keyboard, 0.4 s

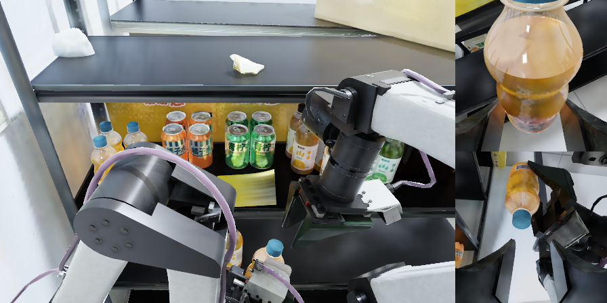R 112 416 353, -20 98 -7, 15 -4 -99, 42. L 59 577 354, 34 19 92, 91 18 -38, 61. Camera 862, 0 59 81, 100 0 0

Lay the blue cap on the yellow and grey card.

R> a13 f20 w3 i1 x1 L> x40
